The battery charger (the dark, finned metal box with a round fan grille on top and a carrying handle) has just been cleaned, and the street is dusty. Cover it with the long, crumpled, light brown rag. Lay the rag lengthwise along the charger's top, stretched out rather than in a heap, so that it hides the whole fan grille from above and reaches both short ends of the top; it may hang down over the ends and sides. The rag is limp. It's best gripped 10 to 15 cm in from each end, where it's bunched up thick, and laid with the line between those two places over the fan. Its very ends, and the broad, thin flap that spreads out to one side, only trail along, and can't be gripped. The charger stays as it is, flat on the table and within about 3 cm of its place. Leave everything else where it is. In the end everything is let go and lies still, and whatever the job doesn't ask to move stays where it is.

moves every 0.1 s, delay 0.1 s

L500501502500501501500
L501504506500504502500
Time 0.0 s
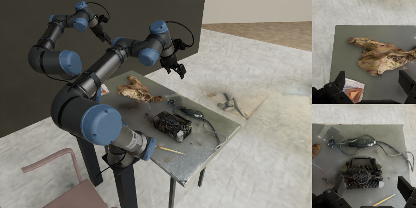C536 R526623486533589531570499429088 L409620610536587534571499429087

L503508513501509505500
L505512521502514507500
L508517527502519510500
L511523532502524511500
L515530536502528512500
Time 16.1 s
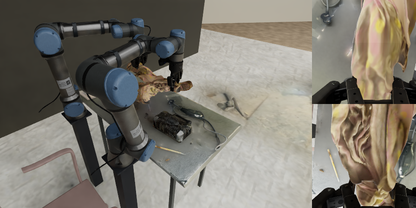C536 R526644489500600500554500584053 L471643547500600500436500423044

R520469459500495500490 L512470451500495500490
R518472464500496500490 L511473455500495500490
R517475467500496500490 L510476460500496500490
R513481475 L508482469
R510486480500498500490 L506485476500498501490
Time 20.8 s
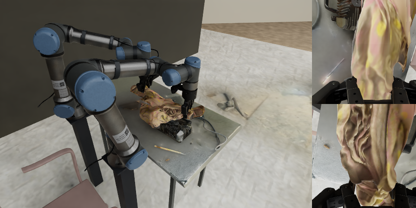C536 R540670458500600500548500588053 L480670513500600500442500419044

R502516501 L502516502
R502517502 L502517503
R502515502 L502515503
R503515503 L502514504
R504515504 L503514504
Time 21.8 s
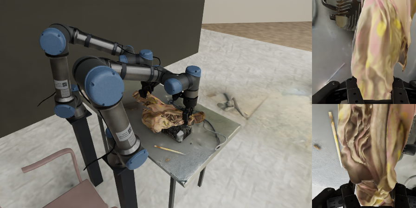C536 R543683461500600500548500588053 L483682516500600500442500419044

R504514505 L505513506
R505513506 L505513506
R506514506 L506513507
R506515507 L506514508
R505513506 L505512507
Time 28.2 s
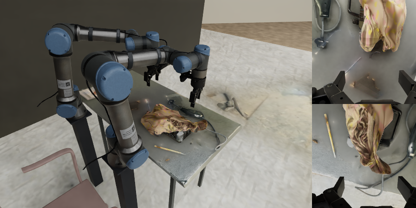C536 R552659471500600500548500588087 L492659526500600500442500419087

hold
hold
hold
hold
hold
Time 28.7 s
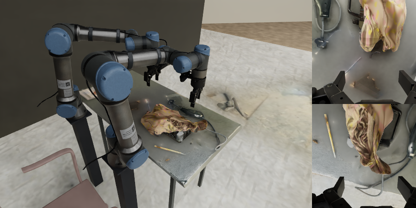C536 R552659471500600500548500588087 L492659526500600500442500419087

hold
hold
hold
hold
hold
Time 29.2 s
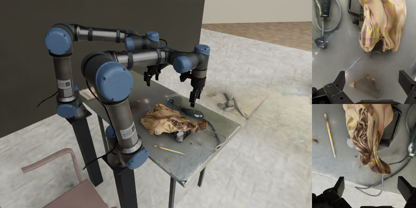C536 R552659471500600500548500588087 L492659526500600500442500419087

done
